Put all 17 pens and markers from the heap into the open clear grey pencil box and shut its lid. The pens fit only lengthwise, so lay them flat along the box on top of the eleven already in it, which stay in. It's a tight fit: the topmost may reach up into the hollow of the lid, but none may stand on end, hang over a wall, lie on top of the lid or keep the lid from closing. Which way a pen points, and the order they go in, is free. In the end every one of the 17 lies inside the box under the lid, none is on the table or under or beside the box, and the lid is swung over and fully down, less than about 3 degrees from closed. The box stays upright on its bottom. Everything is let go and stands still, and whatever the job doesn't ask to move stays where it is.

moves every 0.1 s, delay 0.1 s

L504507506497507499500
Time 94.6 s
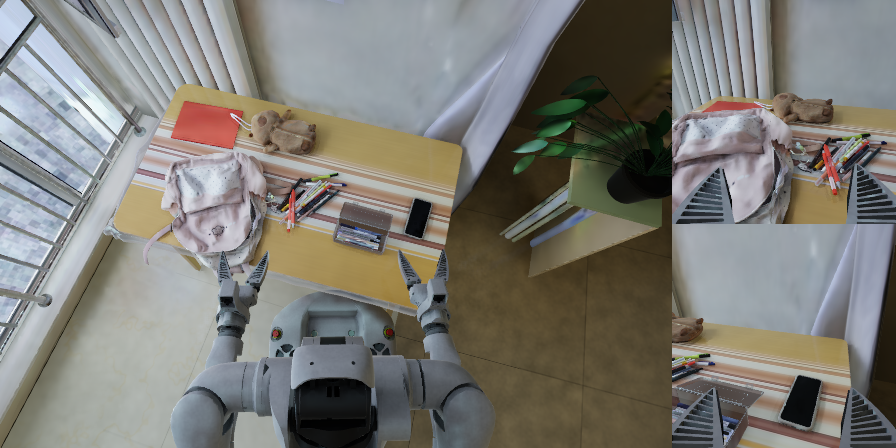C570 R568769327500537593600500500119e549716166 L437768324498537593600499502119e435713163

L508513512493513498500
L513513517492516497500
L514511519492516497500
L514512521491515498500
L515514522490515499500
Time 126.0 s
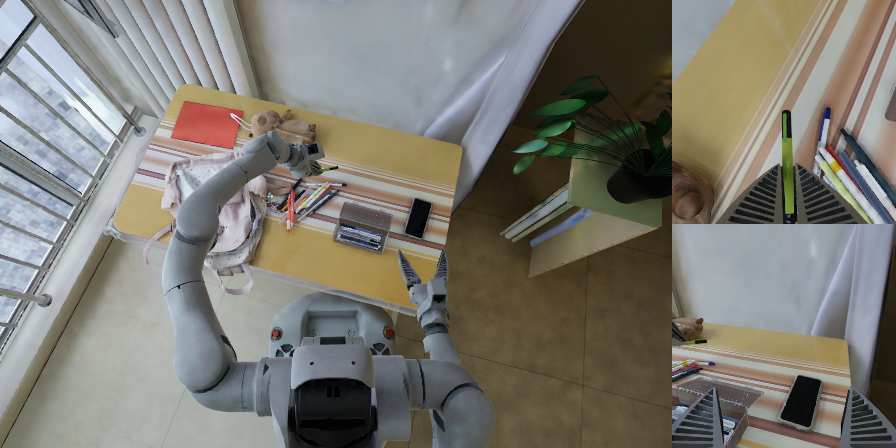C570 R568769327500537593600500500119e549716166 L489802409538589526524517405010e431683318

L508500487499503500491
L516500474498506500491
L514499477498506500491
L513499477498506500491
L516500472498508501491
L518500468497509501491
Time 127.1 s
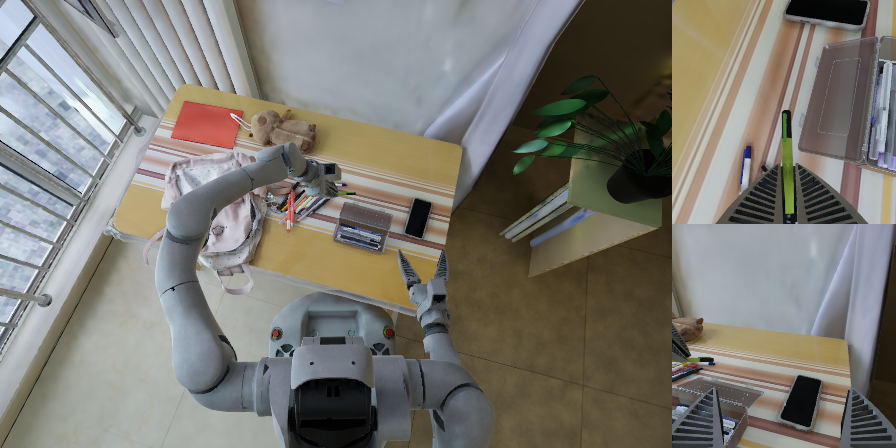C570 R568769327500537593600500500119e549716166 L505801385542590509501509400010e428679317

L512502479498506501491
L517500473498508500491
L520499469498510500491
L512500479499507501491
L513500479499507501491
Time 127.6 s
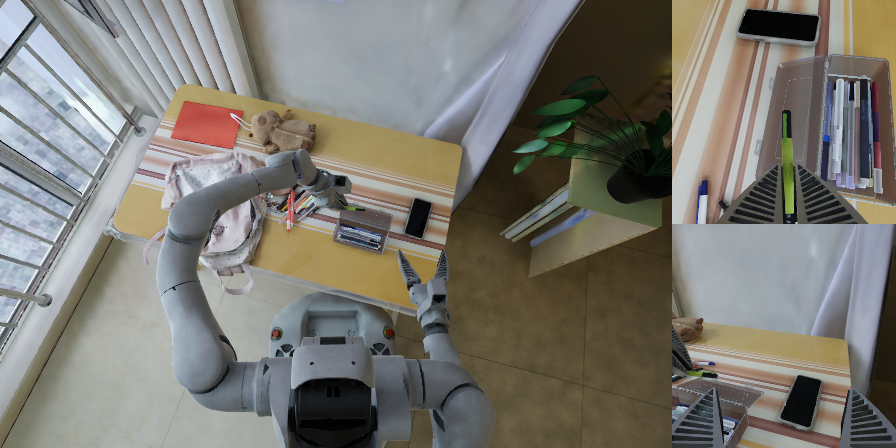C570 R568769327500537593600500500119e549716166 L513801372543590500489505401010e429679318

L516501473498509501491
L519500469498510500491
L513500479499507500491e503504501
L512503479499505500491
L516506472499504501491
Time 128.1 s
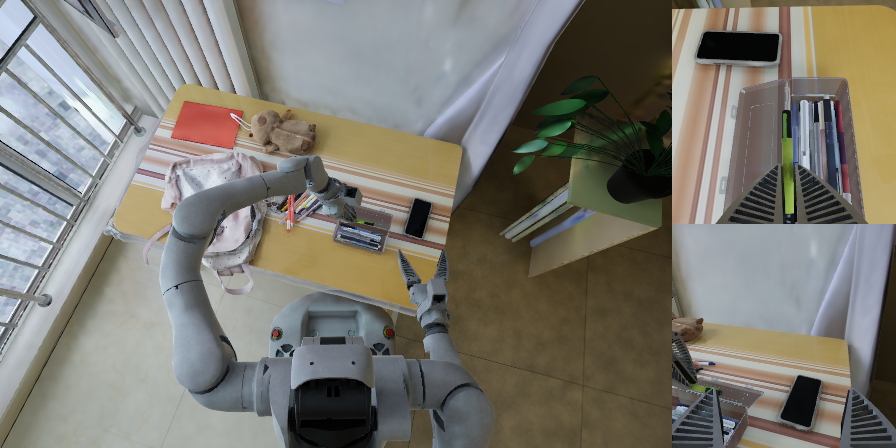C570 R568769327500537593600500500119e549716166 L521800359542590491476501403010e432679318

L518506469499504501491
L513503481
L505506494
L502511499
L501513500
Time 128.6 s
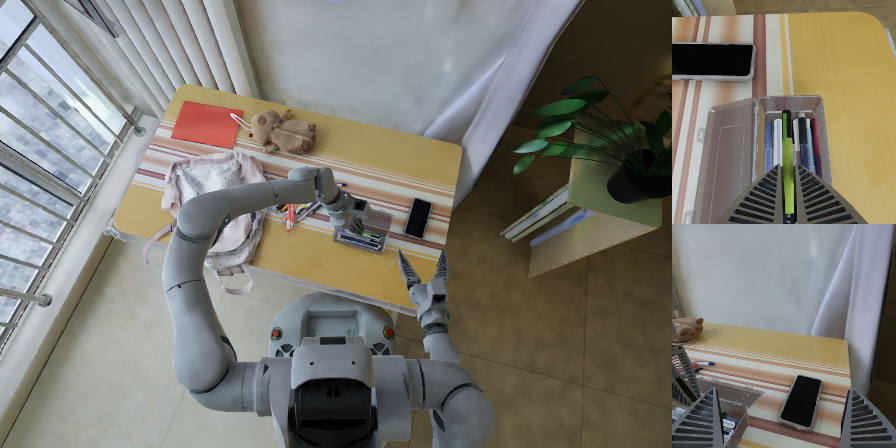C570 R568769327500537593600500500119e549716166 L526803351541591488473500404010e433680319

L500514501
L500512502e499511500
L500509502e498510500
L499506499500500500514
L498503501500500500509
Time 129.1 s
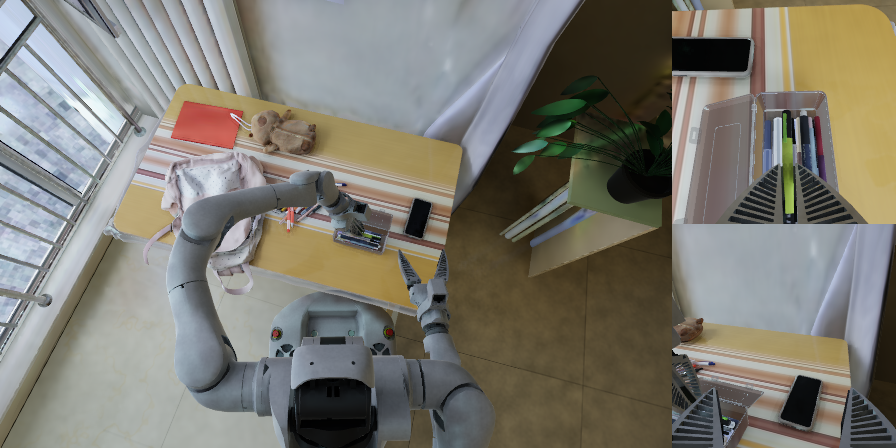C570 R568769327500537593600500500119e549716166 L527807351541590488473500404010e433684319

L499501502501500500507
L499501502
L499501502
hold
L500495501
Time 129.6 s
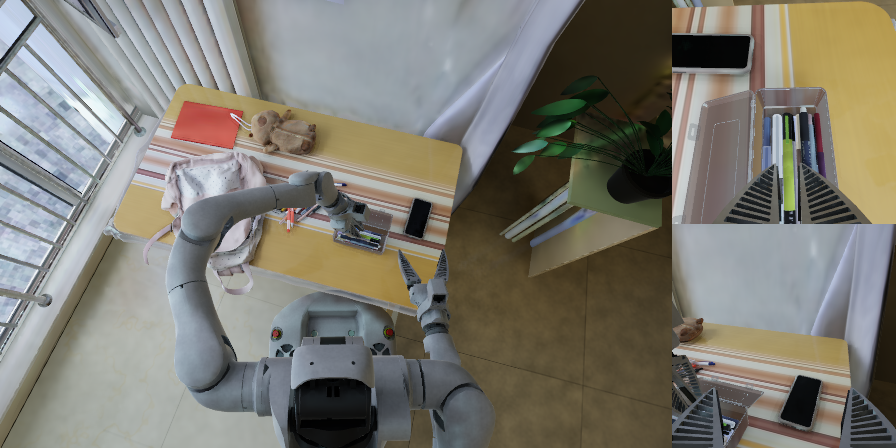C570 R568769327500537593600500500119e549716166 L526808351541591489473500404018e433684319

L500490500
L500482501
L500477500
L500485499
L499495499
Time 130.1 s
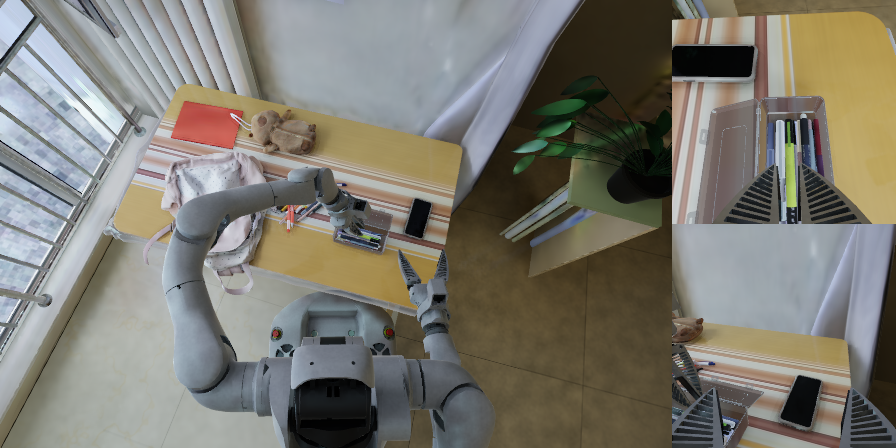C570 R568769327500537593600500500119e549716166 L526802352541591490473501404018e432681318

L499499498
L500499498
hold
hold
hold
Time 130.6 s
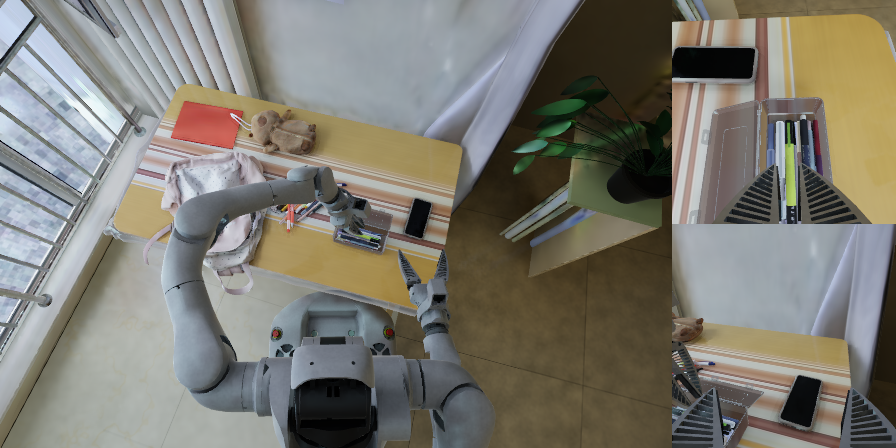C570 R568769327500537593600500500119e549716166 L526801352541591489473501404018e431680318

L495500509499495501500
L489501518499491502500
L486501526500486503500
L486501527500482504500
L484502527500480504500
L484503526500480504500
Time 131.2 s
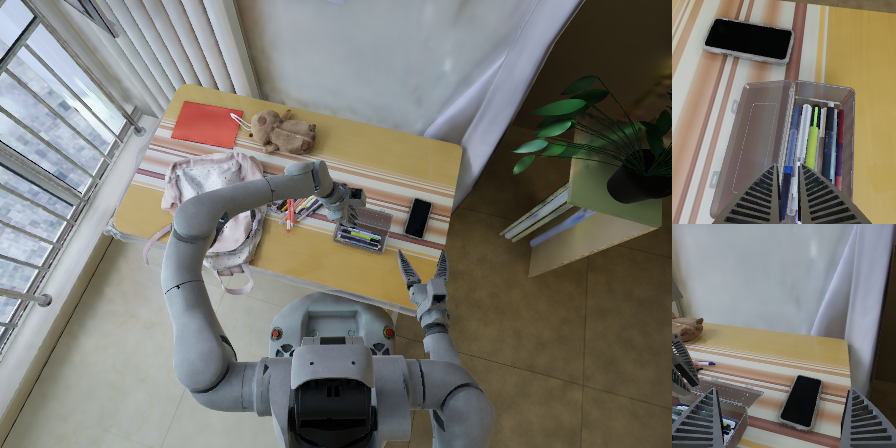C570 R568769327500537593600500500119e549716166 L521800361539592496494499400018e431680318

L483503525499481504500
L484503525499481505500
L485503525500481505500
L485504523500481505500e506512501
L484505523499481504500e508513501
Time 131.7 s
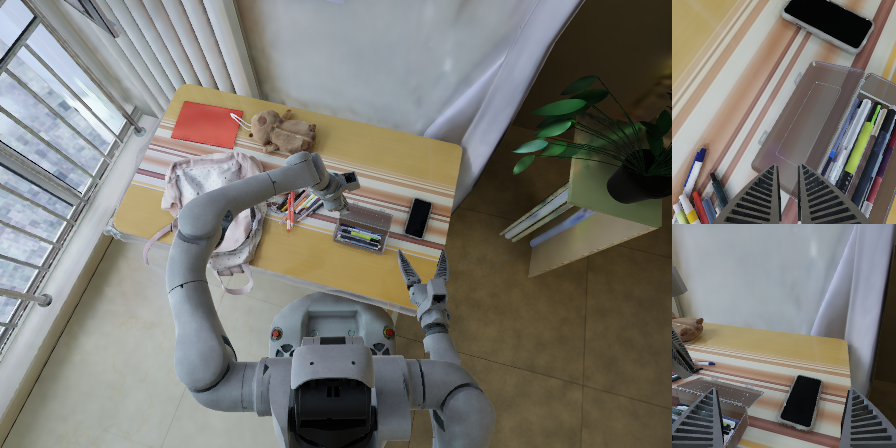C570 R568769327500537593600500500119e549716166 L513800376530595510532499405018e433682319

L484507520498481504500
L484509522499481505500
L486511520499483504500
L491510511499489503500
L494510508499493502500e515498501
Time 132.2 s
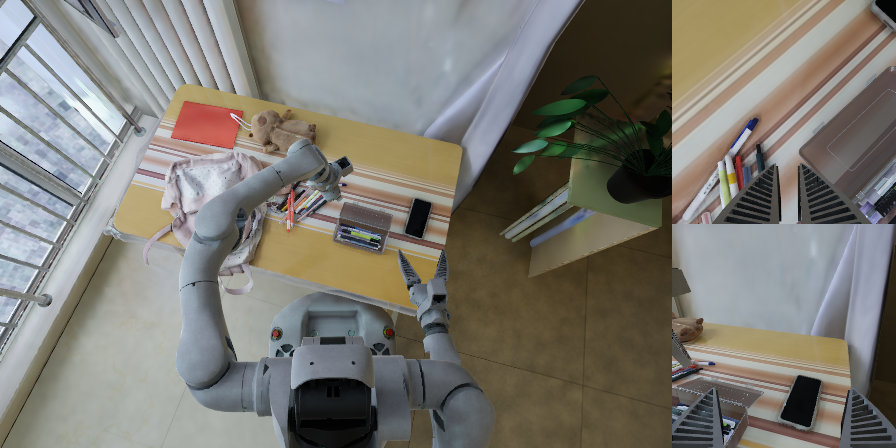C570 R568769327500537593600500500119e549716166 L505803385520597515558500419018e439686319

L495510508499494501500e515496501
L495505515502495501500
L497505511501496501500
L497506507
L498506505500498500500
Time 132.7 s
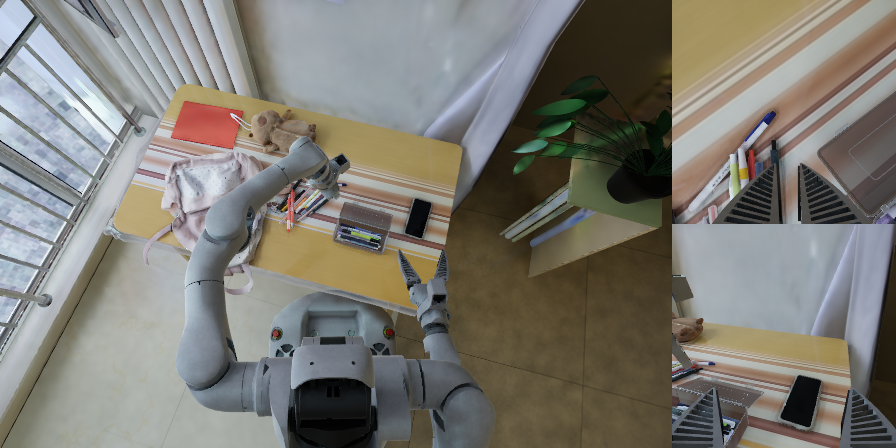C570 R568769327500537593600500500119e549716166 L504807388518597515564500424018e445686320

L497505507
L497505506501498501500e509495500
L497504506e510494500
L498499511502498501500
L499500507
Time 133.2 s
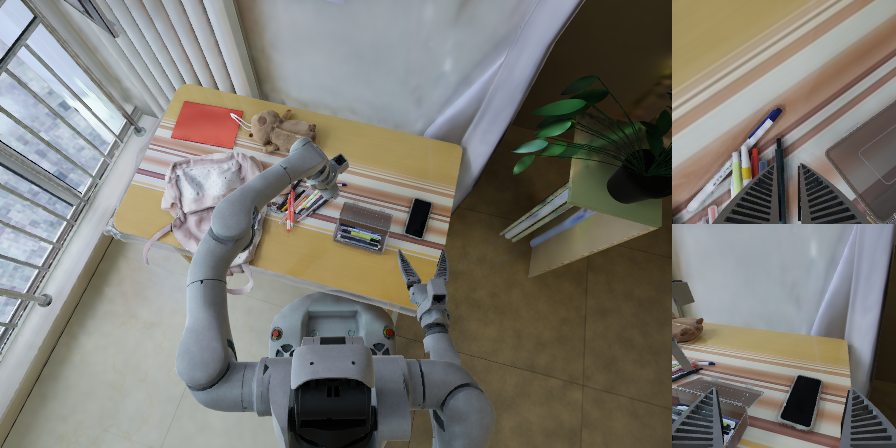C570 R568769327500537593600500500119e549716166 L502809390517597516566501425018e448685319

L500501502
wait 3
L499503501
L499505501
L499506501
L500505501
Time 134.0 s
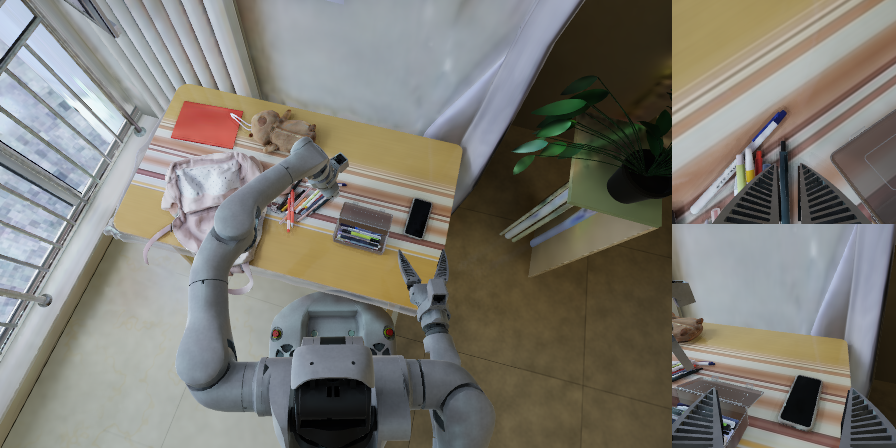C570 R568769327500537593600500500119e549716166 L502810391516597516567501426018e449686319

L500505501
L499506501
L499506501500499500500
L499505501
L499504502
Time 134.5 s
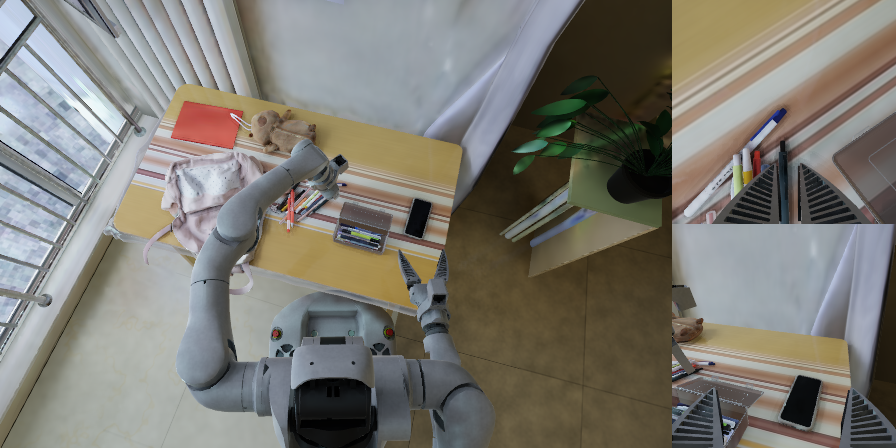C570 R568769327500537593600500500119e549716166 L502813390516597516568501427018e450687319

L499505502e504498500
L499506501
L500500500
L500500500
hold
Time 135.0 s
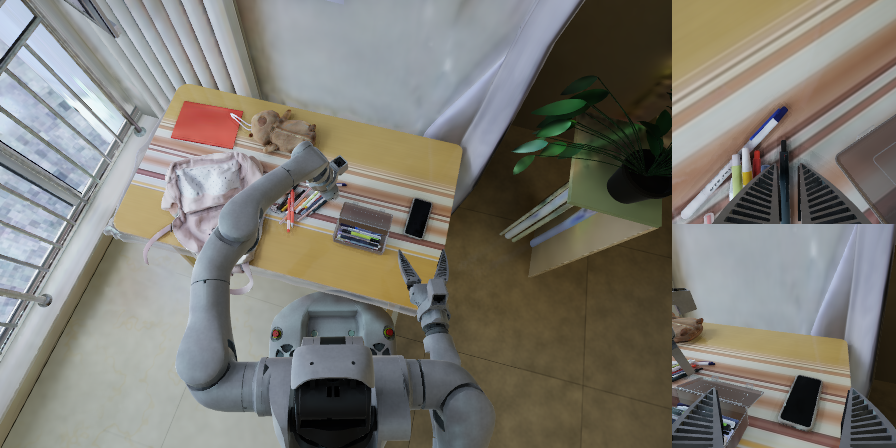C570 R568769327500537593600500500119e549716166 L502814391516597516568501427018e451687319

hold
hold
hold
L500490500
L500479500
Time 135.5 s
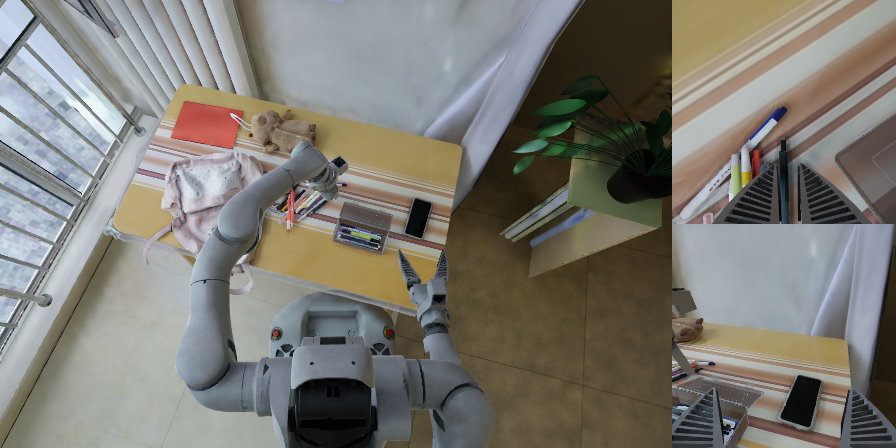C570 R568769327500537593600500500119e549716166 L502814390516597516568501427018e449686319

L491470495499500501500
L481468490498500502500
L472480485497500504500
L468493482496499506500
L470499480496499506500e489487499
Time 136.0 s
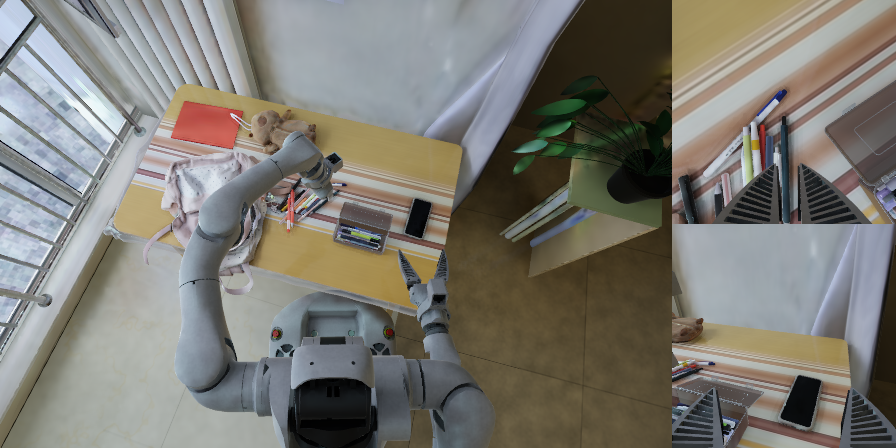C570 R568769327500537593600500500119e549716166 L495804385512599512568500427018e442680319

L471499480496500505500e490486499
L471496486497500505500
L473497486497500504500
L482500489498500503500
L485504491498500502500e500490499
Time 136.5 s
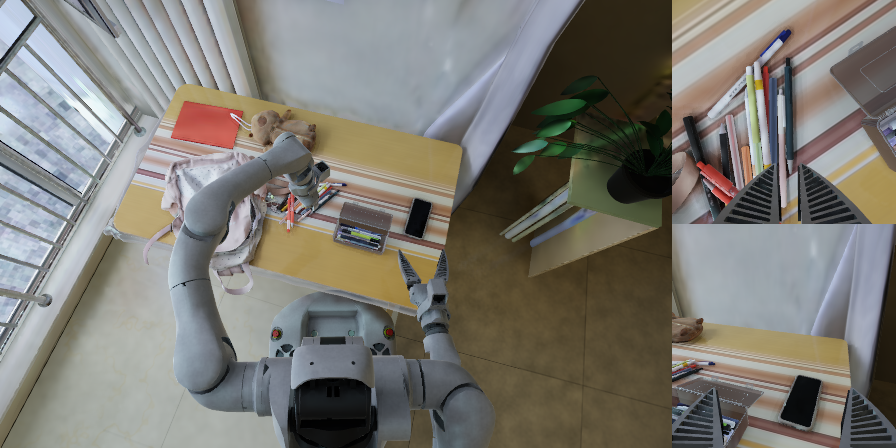C570 R568769327500537593600500500119e549716166 L481804374504600505568501427018e437676319

L486506490498500502500e503489499
L492501497
L494502498500500501500
L492504496e504494500
L493503496e506492500
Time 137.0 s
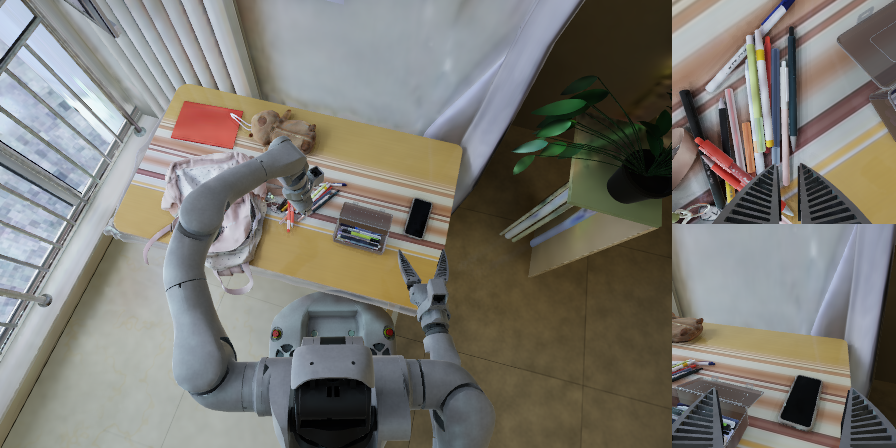C570 R568769327500537593600500500119e549716166 L475807370501600502568500427018e436674319

L499498500500501500500
L500499499
L497501499
L494502499500500501500
L494502499e507494500
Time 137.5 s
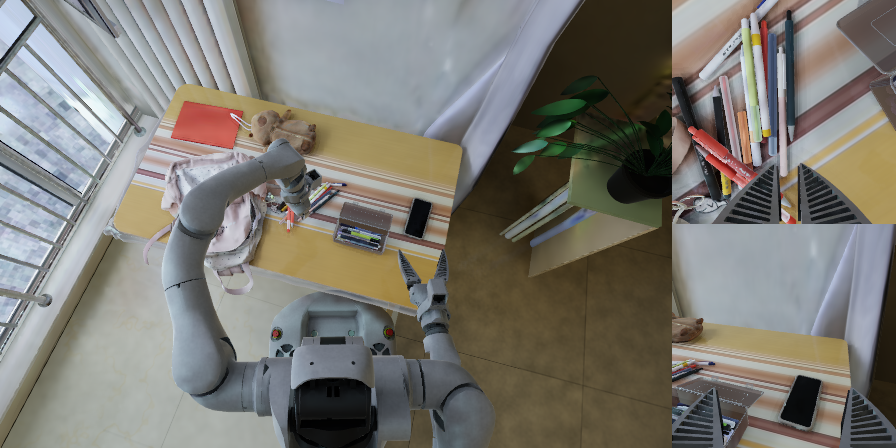C570 R568769327500537593600500500119e549716166 L474808368501600500568499427018e438671318

L496502500e507493500
L504496504
L504498501
L502499500
L502499500
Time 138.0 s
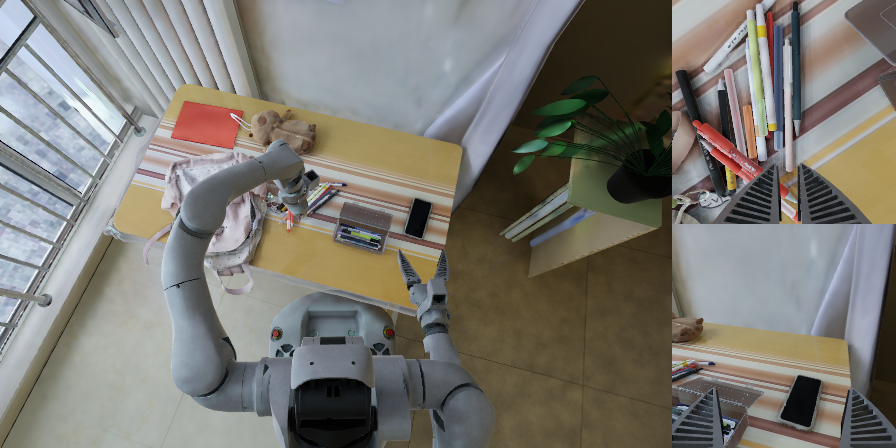C570 R568769327500537593600500500119e549716166 L472809368500600501568500427018e439670318

L502499500
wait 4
L500502499
L501505499
L500506500
L499505500e508499500
L497505501501500502500e509498500
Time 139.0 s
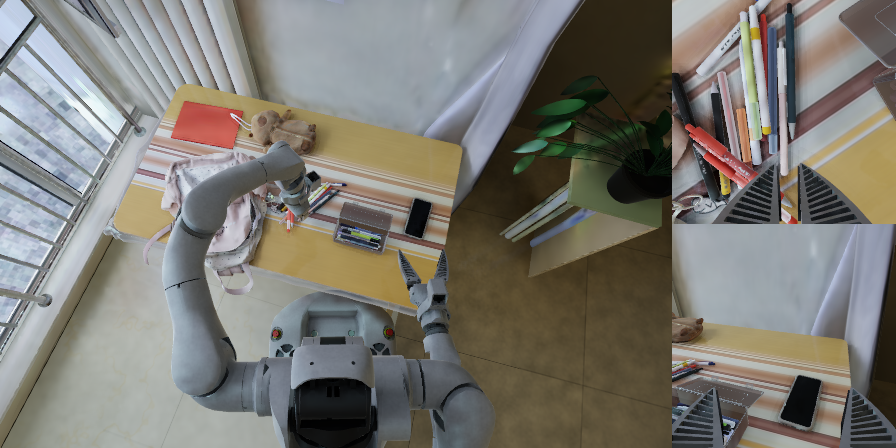C570 R568769327500537593600500500119e549716166 L473810367500600500568500427018e439670318

L501502504
L500504503
L499504502
L498505501
L497506502
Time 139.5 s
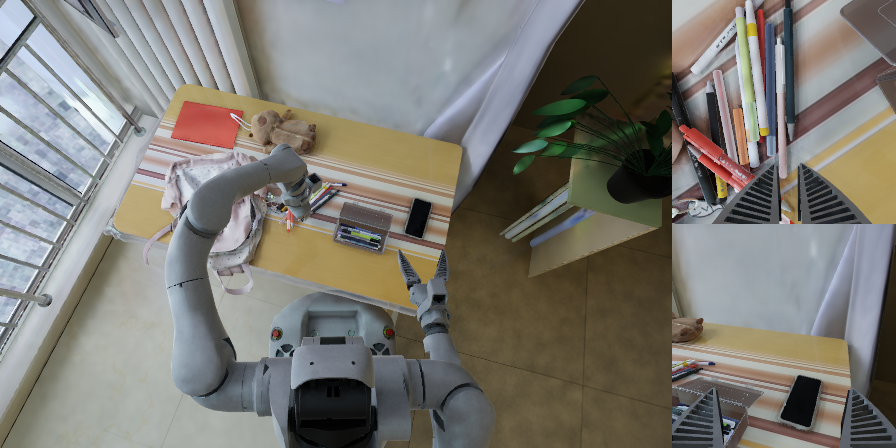C570 R568769327500537593600500500119e549716166 L474812367500600501568501426018e442671319

L497507502
L497505502
L497505502
L496506502e506500500
L496507502e506500500
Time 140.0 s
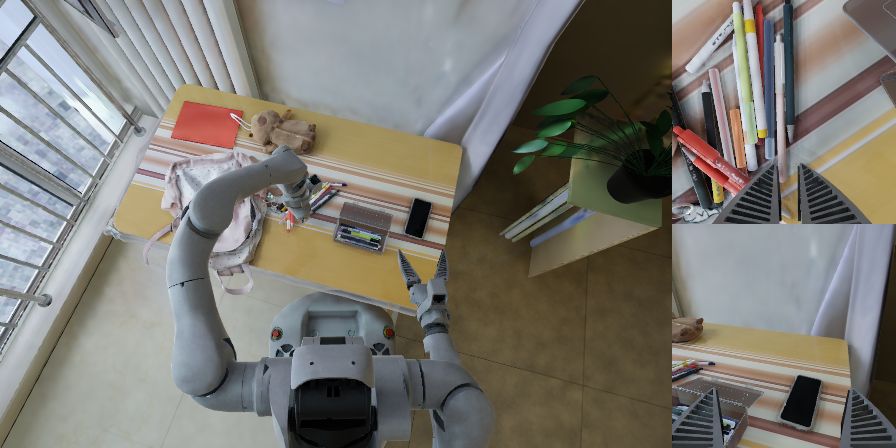C570 R568769327500537593600500500119e549716166 L472815367499600500568501427018e443672319

L501502504
L501502503
L499504501
L498504501
L497502501
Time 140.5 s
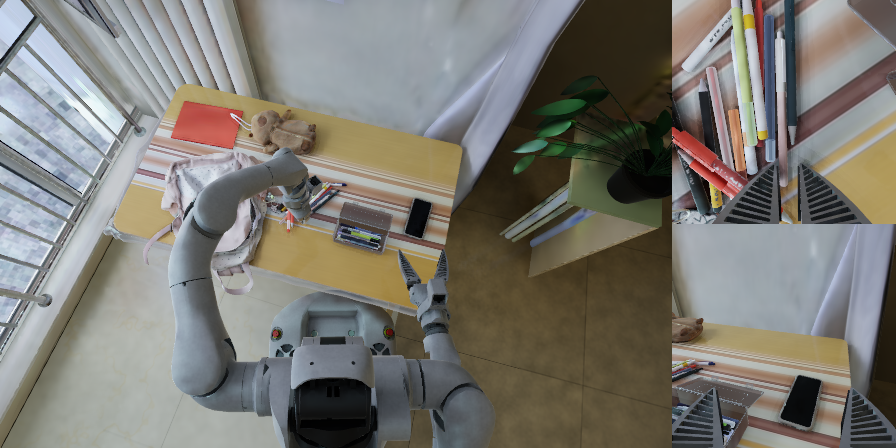C570 R568769327500537593600500500119e549716166 L473816367499600501568501426018e444673319

L497501501
L497501502
L497501502
L497501501
L498500501
L498500501
L498500502
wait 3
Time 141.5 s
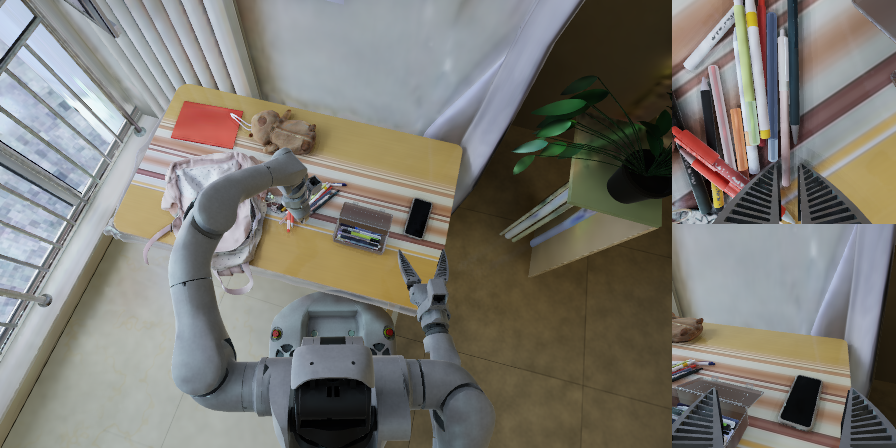C570 R568769327500537593600500500119e549716166 L473817368499600501568501427018e444673319

hold
L500500500500500500488
L500500500500500500488
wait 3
L500495500500500500493
L500489500500500500493
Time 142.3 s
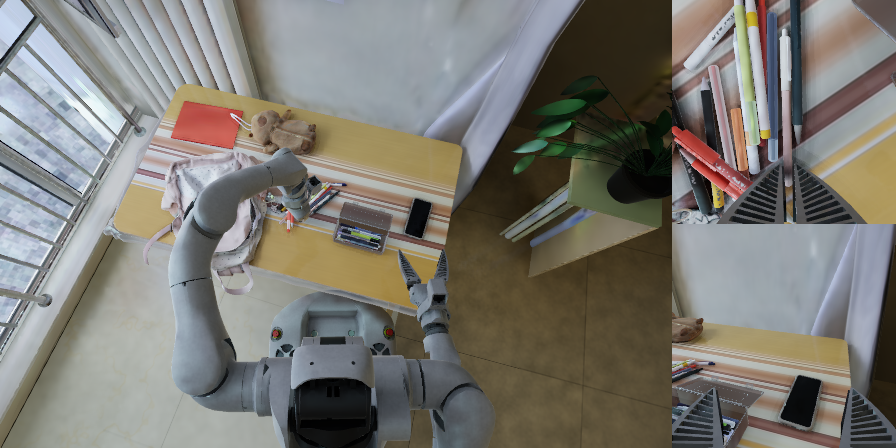C570 R568769327500537593600500500119e549716166 L473817368499600501568501427008e444672319

L501481499500500500493
L502476499
L502471500
L502468500
L502479500
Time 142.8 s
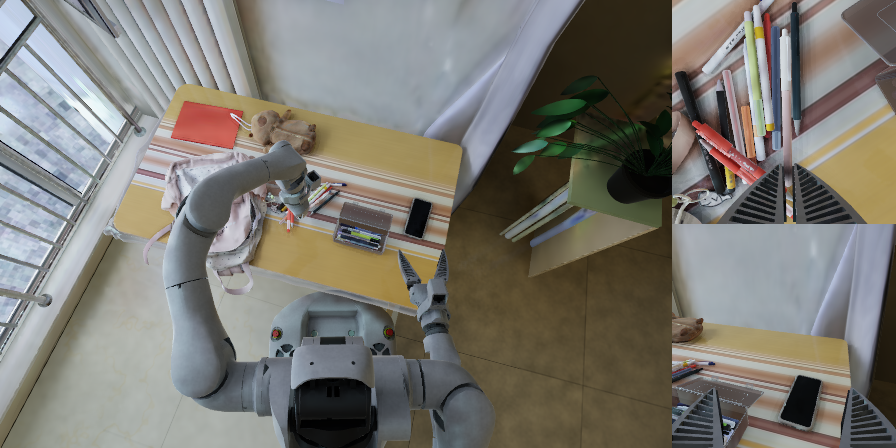C570 R568769327500537593600500500119e549716166 L472807368499600501568502426008e442667318

L501491500
L502498498
L502499498
L502499498
L502499498
L502499499
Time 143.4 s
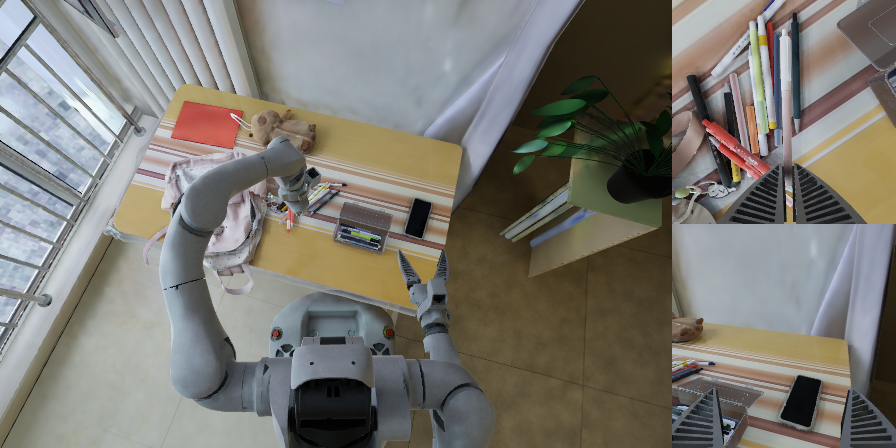C570 R568769327500537593600500500119e549716166 L472803368499600501568502427008e442664317

hold
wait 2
L509499496500507500493
L518499492500514500493
L524500491500518499493
L525500491500519499493
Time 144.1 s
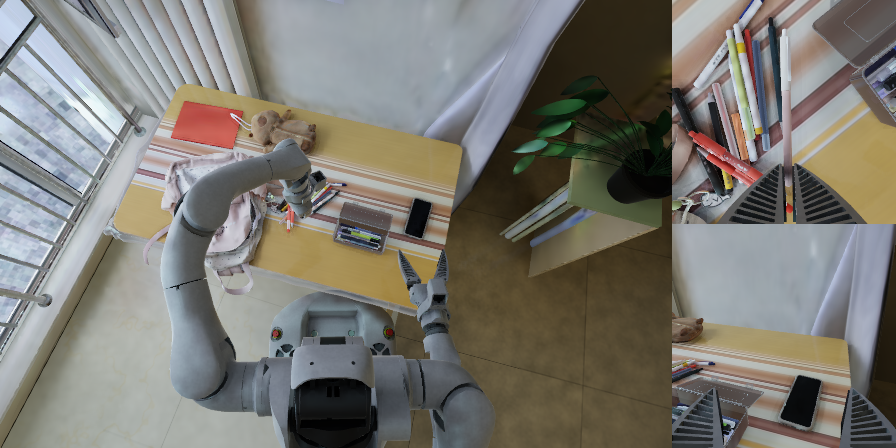C570 R568769327500537593600500500119e549716166 L477803366499600501558501419008e443662317

L524500491500519500493
L522500491500520500493
L522501491500520500493
L522500491500519500493
L522500490500519500493
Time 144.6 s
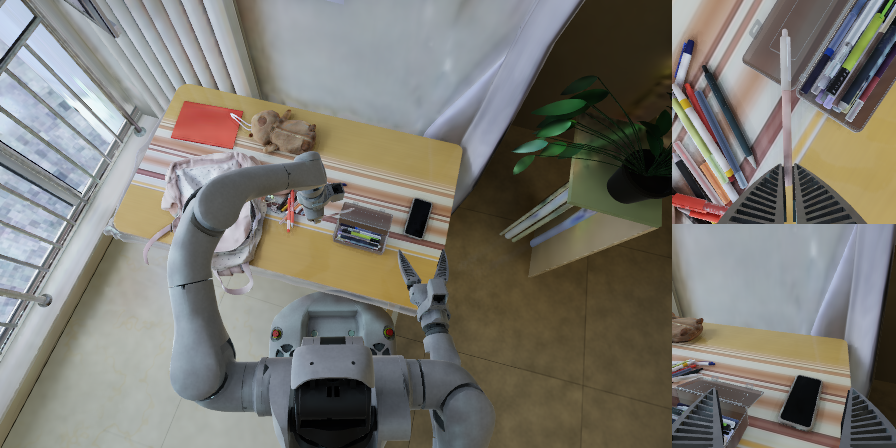C570 R568769327500537593600500500119e549716166 L489803361500600501525501403008e450660316

L522500490500520500493
L522501490500520500493
L522501490500519500493
L522500490499519501493
L522500490499520501493
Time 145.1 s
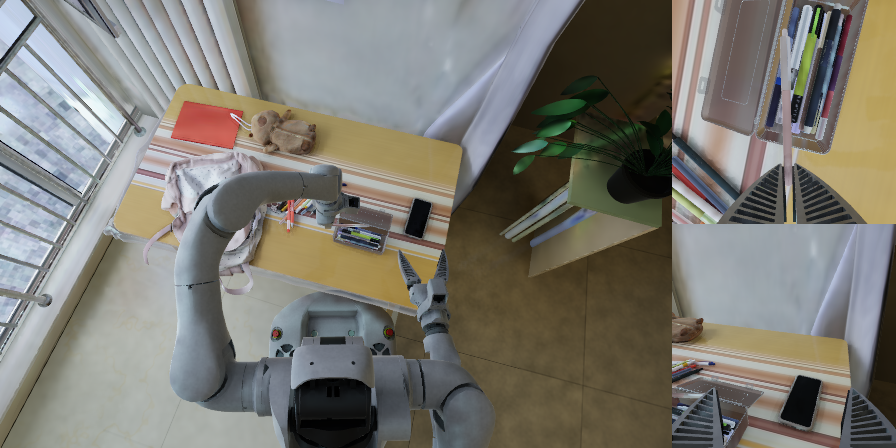C570 R568769327500537593600500500119e549716166 L499803357500600501495501400008e457658315

L526503490500517500493e511506499
L526506489500512500493e510509500
L516507489499507500493
L506510496500503500493
L502514500
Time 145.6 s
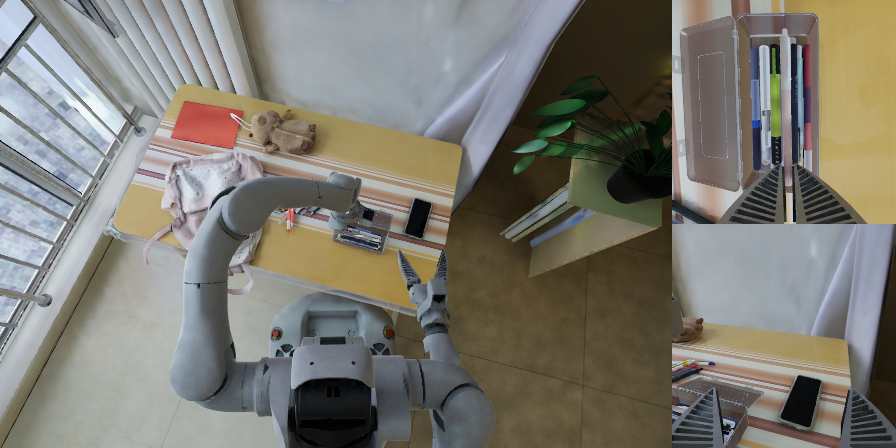C570 R568769327500537593600500500119e549716166 L509804352500600500473500404008e462660314

L501512501
L500509501
L499505502500501500514
L499503502500501500509
L499501501500500501507
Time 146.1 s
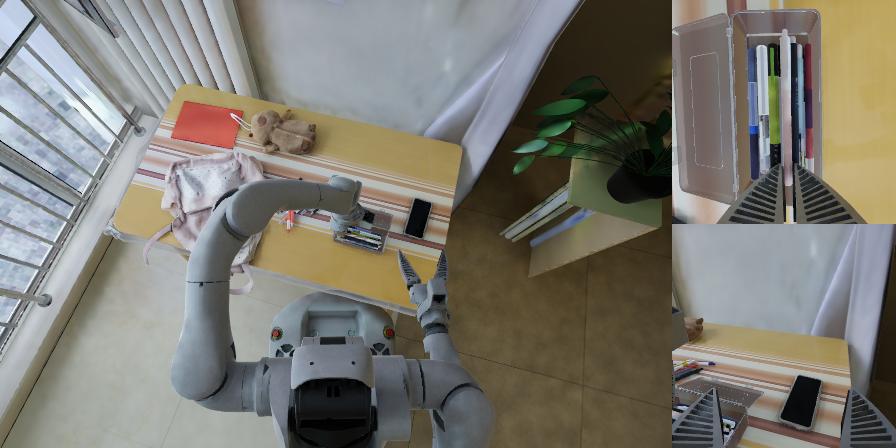C570 R568769327500537593600500500119e549716166 L510808352501600500473501404012e463663315

hold
hold
hold
L499496501
L499491500
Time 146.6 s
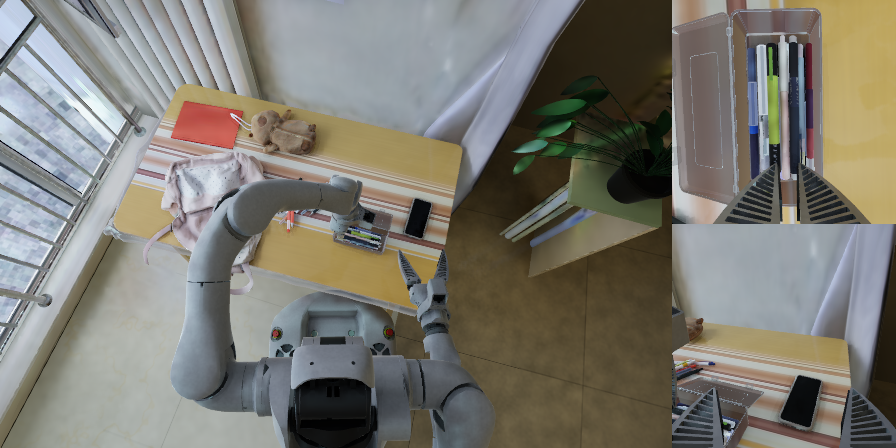C570 R568769327500537593600500500119e549716166 L510808352500600500473500404016e464663315

L500484501
L501479500
L501486499
L501494499
L501498498
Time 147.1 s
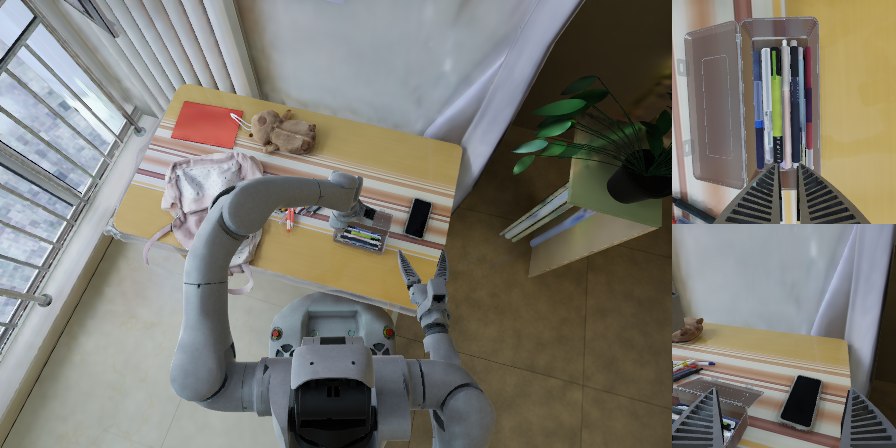C570 R568769327500537593600500500119e549716166 L509802353499600501473501404016e463659314

L501499498e496500501
L501499498
L500500498
hold
hold
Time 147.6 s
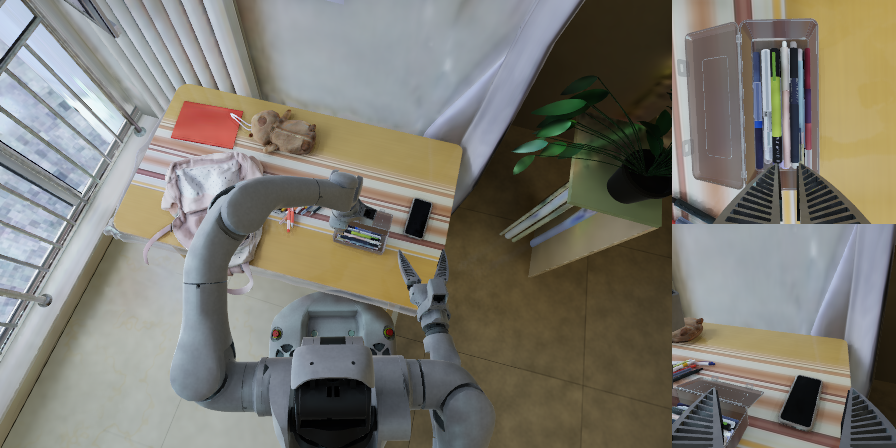C570 R568769327500537593600500500119e549716166 L510802353500600500473500404016e462659314

L496500507500495499500
L492500516501490498500
L491501520501484498500
L491501520501481498500
L490501520501481498500
L490501520501481498500
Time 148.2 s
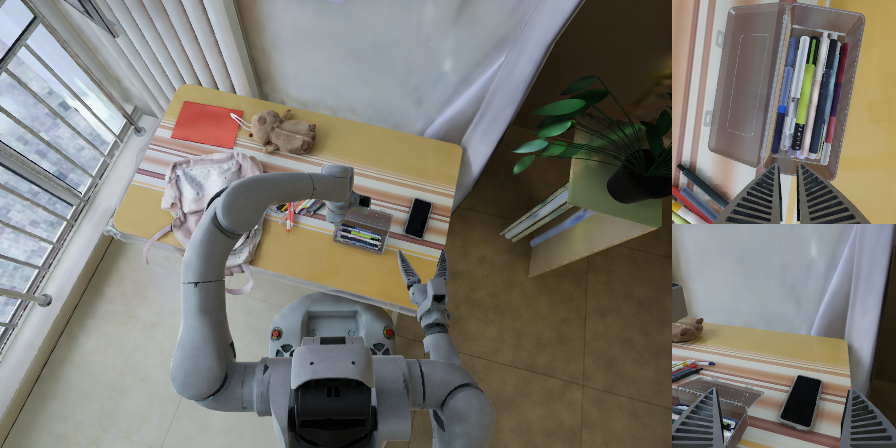C570 R568769327500537593600500500119e549716166 L506802361502600502498502400016e458662316

L490501520501481498505
L489502519500480498505
L489502519500480498505e488515505
L489502519501481498500e489514505
L485506517500480498500
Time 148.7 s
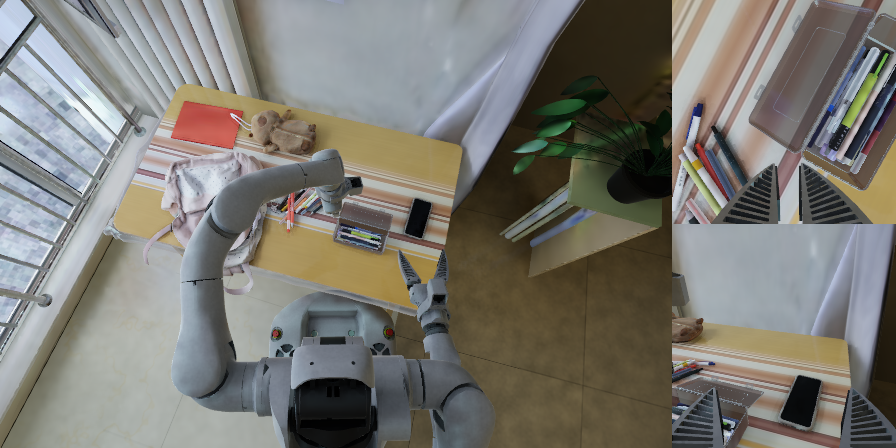C570 R568769327500537593600500500119e549716166 L502801369505600504528503404021e455667317

L487505518500480498500
L488508519500481498500
L489511516500483499500
L492509510500488499500
L495509507500492499500
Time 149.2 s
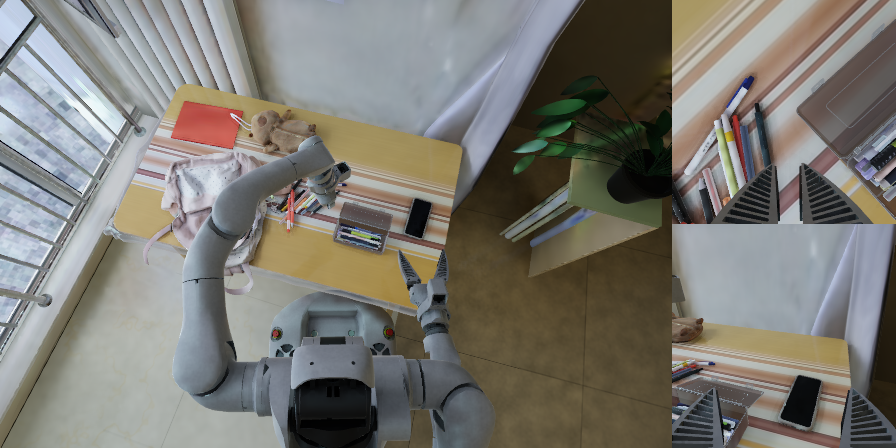C570 R568769327500537593600500500119e549716166 L497805378507600507558502418021e453673319

L495509507500494500500e508505499
L496508507500495500500e510503499
L499504508501496499500
L499503507501497499500
L498504505500497500500
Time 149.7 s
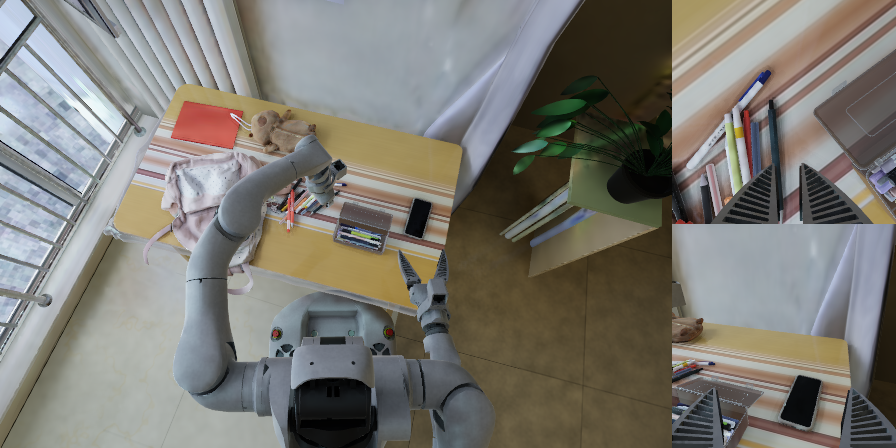C570 R568769327500537593600500500119e549716166 L495808381507599507564501423021e456676319

L498504505500497500500
L498505504500497500500
L497505503
L498504501
L498502501
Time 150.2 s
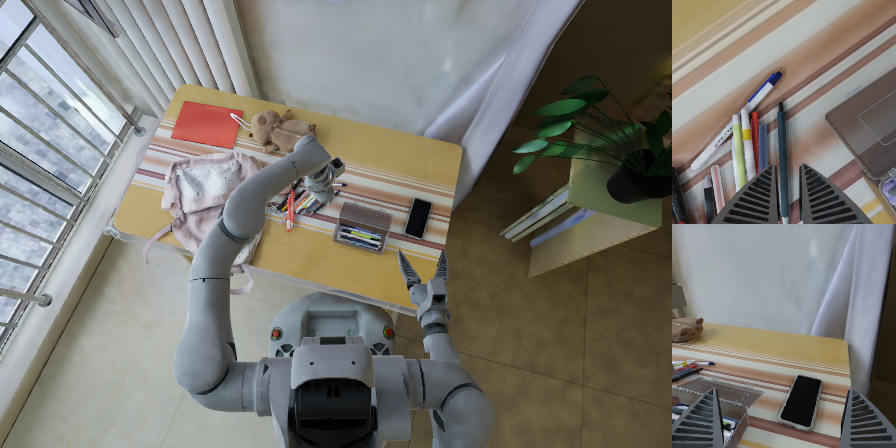C570 R568769327500537593600500500119e549716166 L495810383507599508567501426021e457678318

L498501501
L498501502
L499501502
L499500502
L499500501
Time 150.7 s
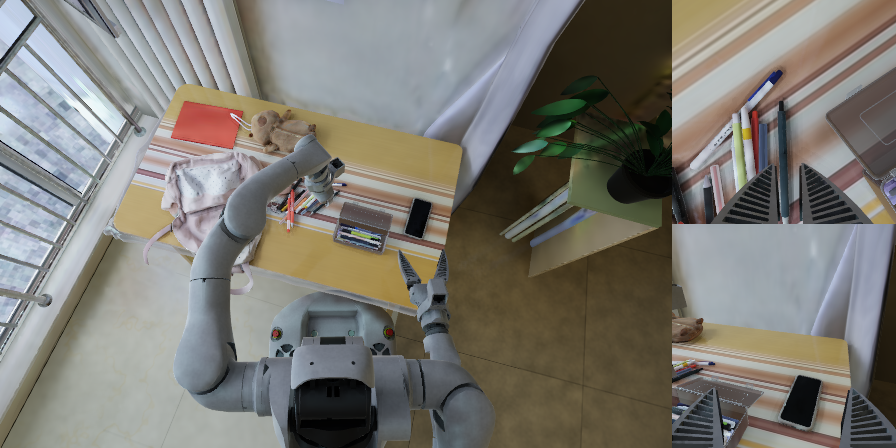C570 R568769327500537593600500500119e549716166 L495810383507599508567501426021e458678318

hold
L499502501
L499505501500499500500
L499506500
L500504500
L500504501
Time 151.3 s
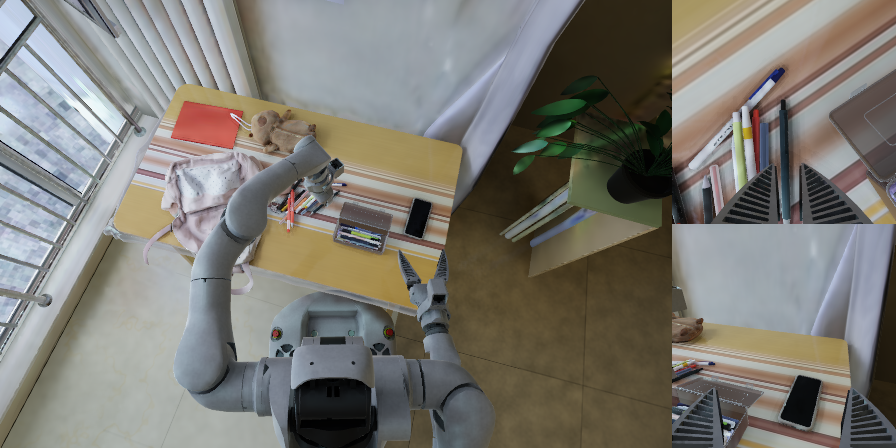C570 R568769327500537593600500500119e549716166 L494811383507599508568501426021e458679318

L500505501
L500506500
L501504500
L501504500
L501505500
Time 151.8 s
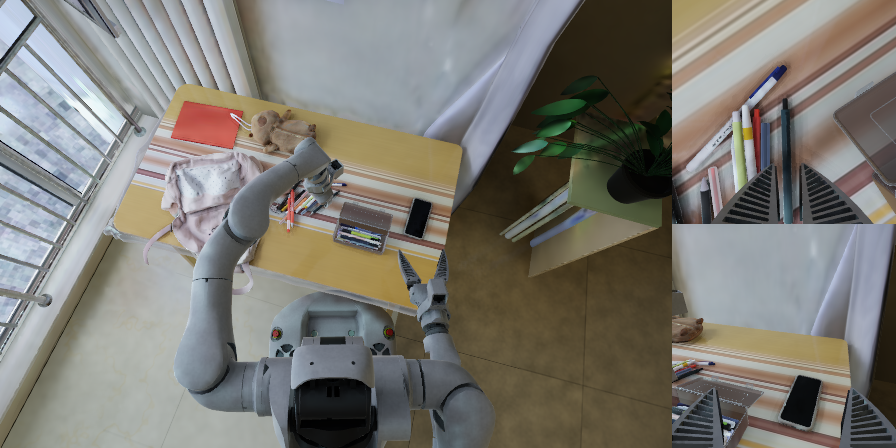C570 R568769327500537593600500500119e549716166 L494814383507599508568501426021e459681318

L501506499
L501505499
L500504500
L500504501
L501503500
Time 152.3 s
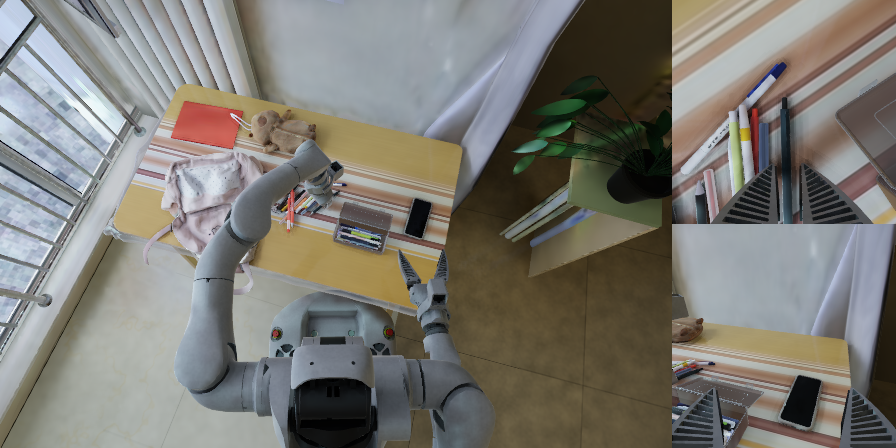C570 R568769327500537593600500500119e549716166 L494816383507599508568501426021e460683318

hold
hold
hold
L500500500501499500485
L500500500501499500485
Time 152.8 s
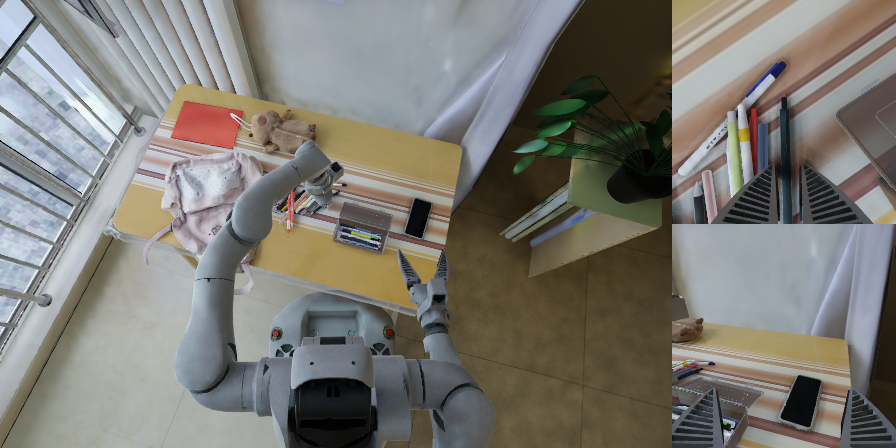C570 R568769327500537593600500500119e549716166 L494816383507599508568502427016e460683318

L501500498499500499495
hold
hold
hold
L500494500500500500491
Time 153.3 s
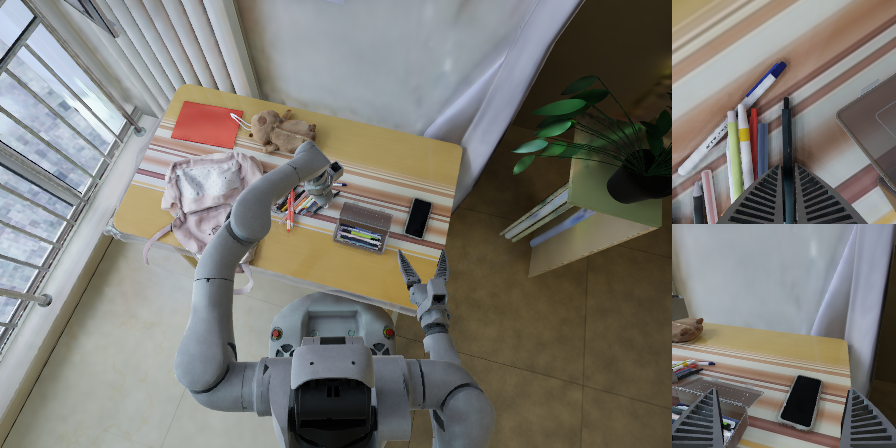C570 R568769327500537593600500500119e549716166 L494816383507599508568501427009e459683318

L500489500500500500491
L501481500500499500491
L500477500
L499472500
L499469500
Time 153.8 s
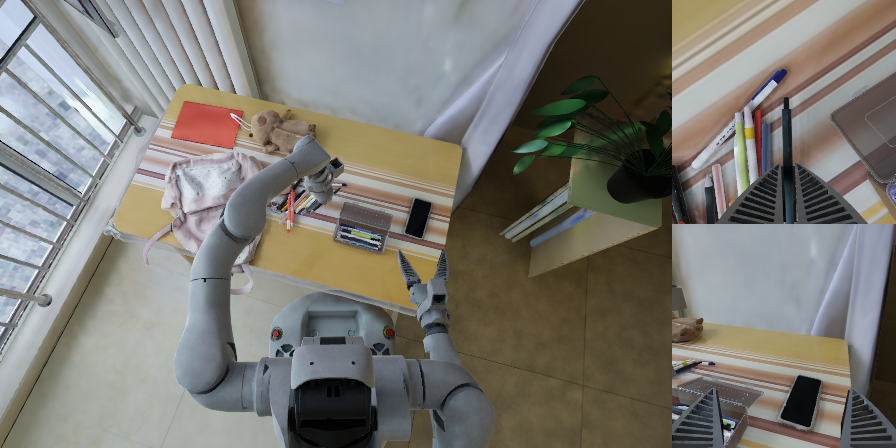C570 R568769327500537593600500500119e549716166 L494809383507599508568502427009e457678318

L500479501
L500492501
hold
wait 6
L508499492500507500491
L516499485500514500491
